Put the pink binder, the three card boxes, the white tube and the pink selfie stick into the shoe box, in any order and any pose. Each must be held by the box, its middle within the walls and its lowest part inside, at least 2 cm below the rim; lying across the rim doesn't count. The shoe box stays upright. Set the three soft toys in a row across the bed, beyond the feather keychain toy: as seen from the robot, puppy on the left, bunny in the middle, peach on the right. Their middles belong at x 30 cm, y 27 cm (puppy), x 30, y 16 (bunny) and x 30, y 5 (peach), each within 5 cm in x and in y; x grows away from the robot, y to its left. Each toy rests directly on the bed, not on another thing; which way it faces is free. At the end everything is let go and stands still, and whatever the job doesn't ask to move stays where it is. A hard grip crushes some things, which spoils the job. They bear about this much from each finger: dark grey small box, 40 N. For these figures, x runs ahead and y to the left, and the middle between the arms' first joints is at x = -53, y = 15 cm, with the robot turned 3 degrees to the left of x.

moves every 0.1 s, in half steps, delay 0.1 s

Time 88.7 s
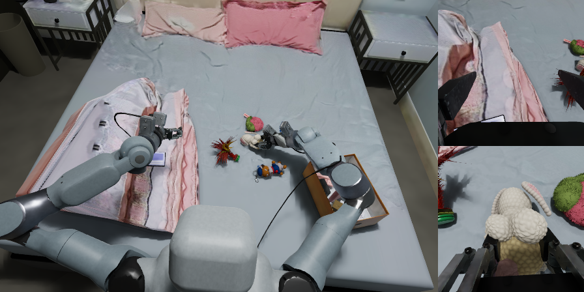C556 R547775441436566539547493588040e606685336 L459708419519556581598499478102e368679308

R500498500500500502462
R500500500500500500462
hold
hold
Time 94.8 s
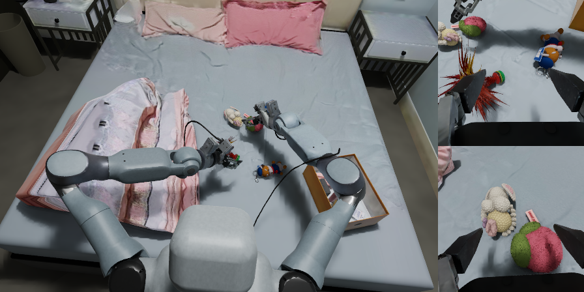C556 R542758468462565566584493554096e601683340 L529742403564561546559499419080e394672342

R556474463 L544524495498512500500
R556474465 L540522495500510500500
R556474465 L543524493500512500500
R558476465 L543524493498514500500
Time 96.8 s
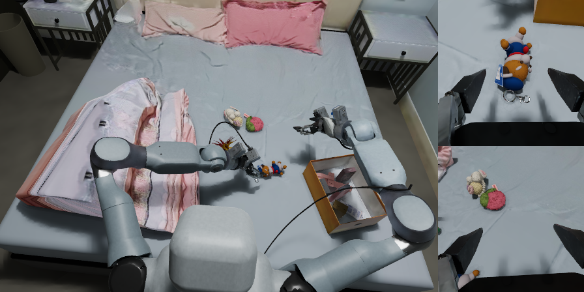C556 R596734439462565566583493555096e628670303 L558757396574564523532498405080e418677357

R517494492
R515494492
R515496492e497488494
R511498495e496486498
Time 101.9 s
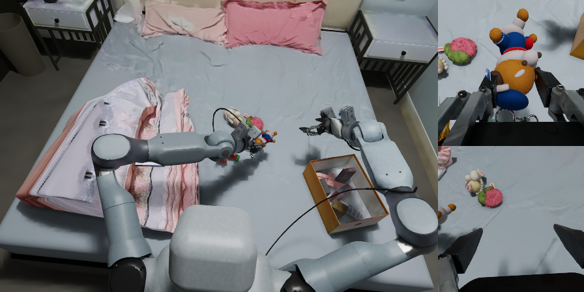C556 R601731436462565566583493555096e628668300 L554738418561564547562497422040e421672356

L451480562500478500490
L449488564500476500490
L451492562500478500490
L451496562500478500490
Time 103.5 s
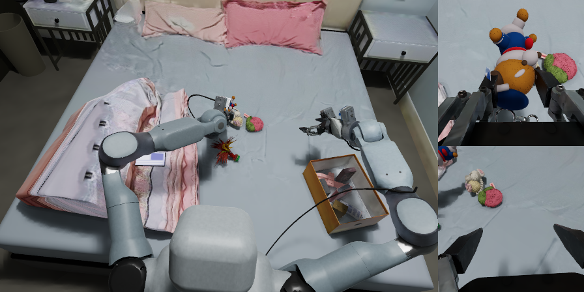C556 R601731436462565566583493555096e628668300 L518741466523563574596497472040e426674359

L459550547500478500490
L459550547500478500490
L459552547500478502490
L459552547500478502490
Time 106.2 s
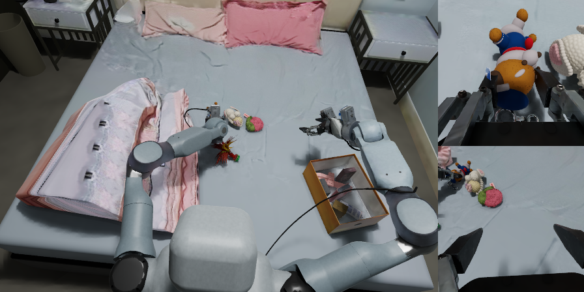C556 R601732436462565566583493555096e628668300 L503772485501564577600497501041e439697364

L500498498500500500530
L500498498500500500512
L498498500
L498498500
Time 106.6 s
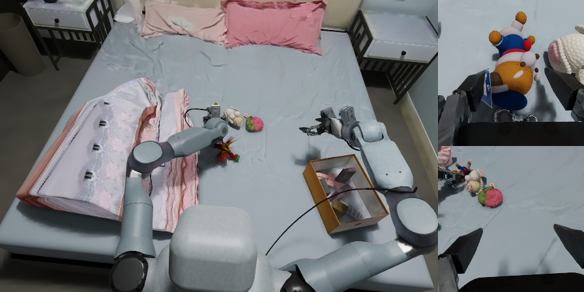C556 R601732436462565566583493555096e628668300 L503772484501563577600497501073e438697364

L499484490
L500472482
L505440473
L508418465
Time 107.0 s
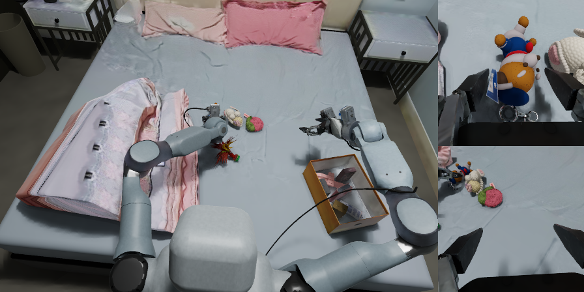C556 R601732436462565566583493555096e628668300 L502768482500564577600498502073e436694364

L510404461
L511408454e467462490
L512444462e475482493
L511478477
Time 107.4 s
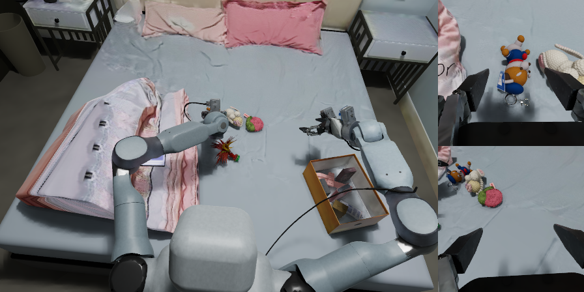C556 R601732436462565566583493555096e628668300 L502751475500563577600498502073e430686362

L506498481
L502496484
L504492485
L505494487
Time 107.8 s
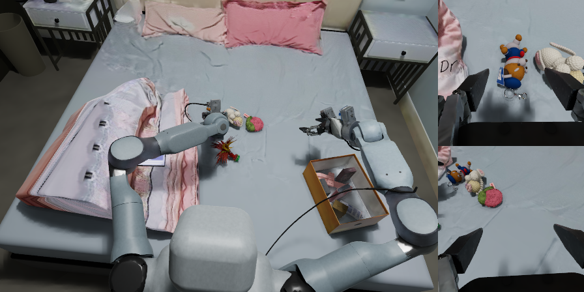C556 R601732436462565566583493555096e628668300 L503749471501563577600498501073e427685361

L501496494
hold
hold
hold
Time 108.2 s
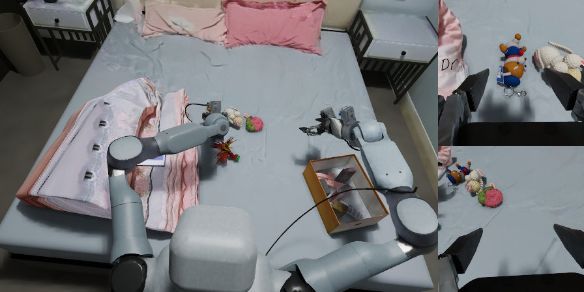C556 R601732436462565566583493555096e628668300 L503748470501563577600498501073e427685361

hold
hold
hold
hold
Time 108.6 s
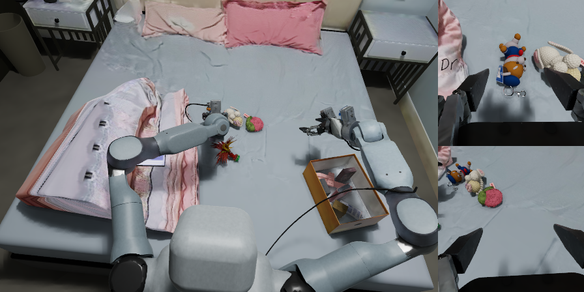C556 R601732436462565566583493555096e628668300 L503748470501563577600497501073e427685361

hold
hold
hold
hold
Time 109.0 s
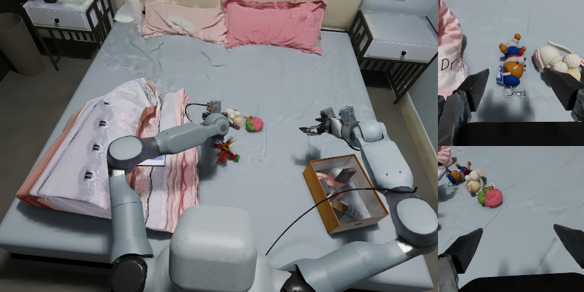C556 R601732436462565566583493555096e628668300 L503748470501563577600497501073e427685361

hold
hold
hold
hold
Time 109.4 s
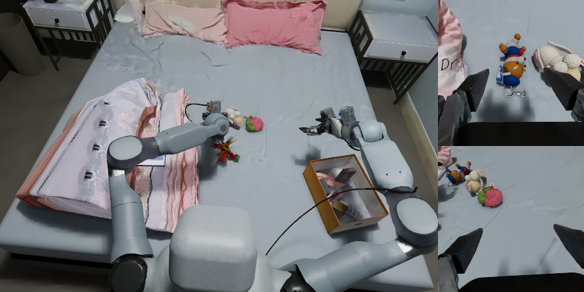C556 R601732436462565566583493555096e628668300 L503748470501563577600497501073e427685361

done
